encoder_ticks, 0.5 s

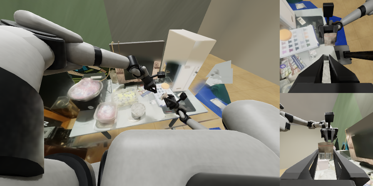R joints 7 41 -23 -92 75 -30 -92, 424 -116 205, 9 76 64, 99 -4 -10, 41. L joints -86 32 -90 -92 57 17 -43, 447 -48 241, -13 -59 -80, -99 8 10, 14. Torso joints 636. Base. Camera 62 58 620, 69 0 -72, 0 -100 0
2128,2514,1786,1001,2905,1711,1001,41,1069,2407,1019,1003,2693,2244,1556,14,636,0,0,2048

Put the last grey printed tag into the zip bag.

2128,2517,1788,998,2908,1712,1003,36,1128,2400,1088,952,2753,2232,1640,12,636,0,0,2048
